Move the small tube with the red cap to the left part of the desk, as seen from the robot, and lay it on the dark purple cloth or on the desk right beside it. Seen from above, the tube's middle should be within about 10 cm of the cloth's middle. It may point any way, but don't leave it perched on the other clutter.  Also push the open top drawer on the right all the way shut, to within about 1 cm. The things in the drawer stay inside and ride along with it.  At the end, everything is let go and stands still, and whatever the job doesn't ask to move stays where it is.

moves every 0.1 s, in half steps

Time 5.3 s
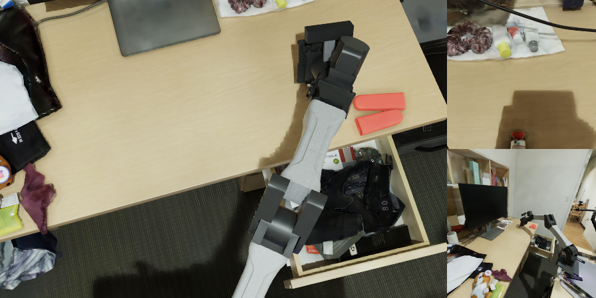C574 R549741376487553584599499516050

R492554504493506502500
R492542501493506502500
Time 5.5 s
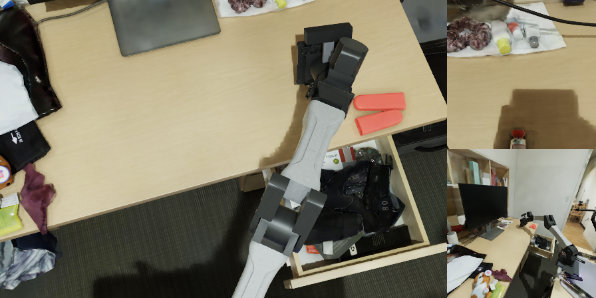C574 R549743376487553584599499516050

R492536501494506501500
R493534502494506501493
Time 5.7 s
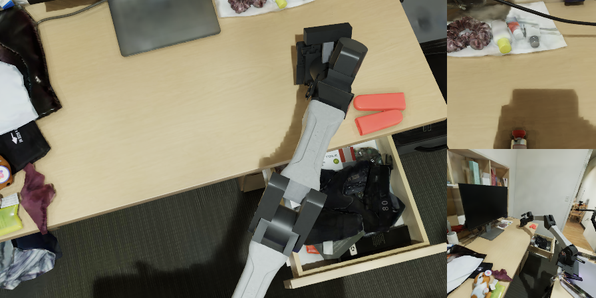C574 R549743376487553583599499516050

R494534501494506501493
R494532501494506501487
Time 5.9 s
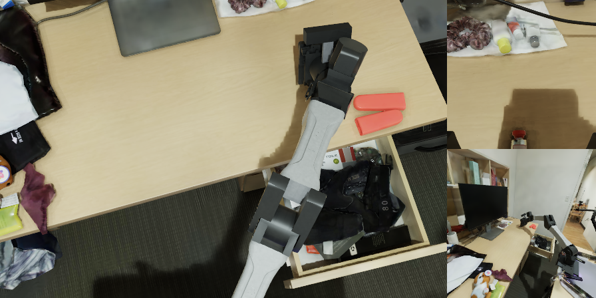C574 R549743376487554583599499516038

R494532501494506501487
R494530501496504502487
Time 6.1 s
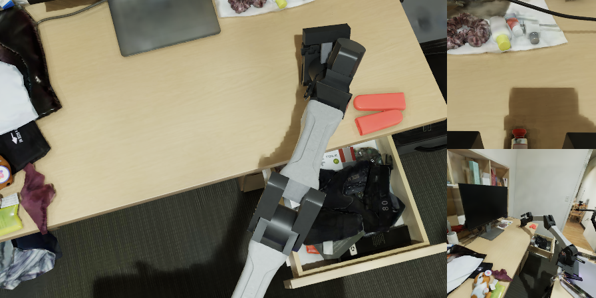C574 R549744376488554583599499515022

R496520502497504500487
R500508503500502500487
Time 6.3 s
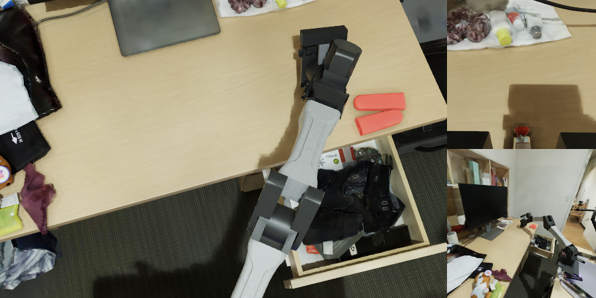C574 R548747376488556582599500514015

R503500502501502498491
R504500501501500498495
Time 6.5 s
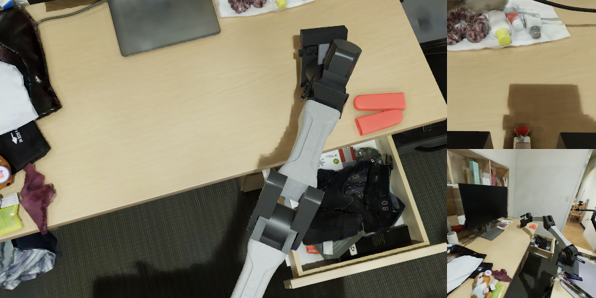C574 R548747376489556582599500513014

R504500501501500498495
R502500501500500500495
